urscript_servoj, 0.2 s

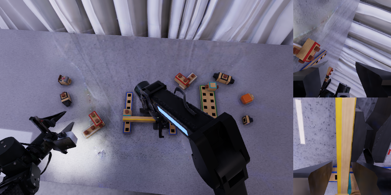R joints 32 135 99 -62 12 123, 359 -56 25, -1 -23 -97, 100 0 -1, 32. L joints 27 79 16 33 44 89, 323 287 152, 88 -32 -36, 45 24 86, 53. Camera 150 -6 709, 42 3 -91, 2 -100 -2
servoj([0.5663, 2.3615, 1.7195, -1.0735, 0.2026, 2.1549]) # right
rq_move(158) # right
servoj([0.4759, 1.3804, 0.2771, 0.5790, 0.7683, 1.5489]) # left
rq_move(93) # left

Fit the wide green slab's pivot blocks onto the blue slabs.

servoj([0.5674, 2.3576, 1.7214, -1.0721, 0.2036, 2.1508]) # right
rq_move(157) # right
rq_move(92) # left
